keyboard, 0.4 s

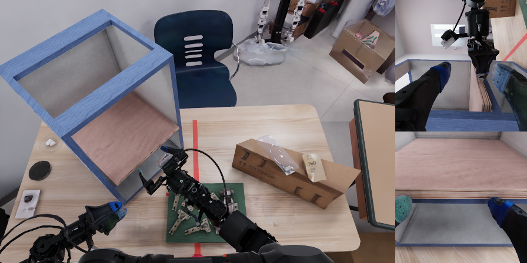R -156 745 355, -75 10 65, 66 0 75, 93. L -214 708 189, 86 1 51, -1 100 1, 52. Camera 925, -1 85 52, 100 1 0

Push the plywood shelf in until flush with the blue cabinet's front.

R> a1 w1
